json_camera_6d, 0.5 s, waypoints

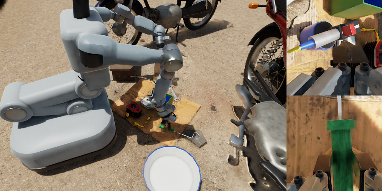R 189 246 1250, 31 78 55, -51 62 -59, 22. L 157 -239 1431, 8 100 2, -48 5 -87, 0. Camera 1109, 0 -71 -71
{"right": {"position": [0.189, 0.246, 1.250], "rotation": [0.801, 0.099, -0.590, -0.513, 0.620, -0.593], "gripper": 0.022}, "left": {"position": [0.157, -0.239, 1.431], "rotation": [0.871, -0.065, -0.487, -0.484, 0.055, -0.873], "gripper": 0.000}}

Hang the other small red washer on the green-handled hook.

{"right": {"position": [0.193, 0.254, 1.254], "rotation": [0.804, 0.082, -0.589, -0.505, 0.617, -0.603], "gripper": 0.001}, "left": {"position": [0.161, -0.232, 1.435], "rotation": [0.890, -0.072, -0.451, -0.450, 0.028, -0.893], "gripper": 0.000}}
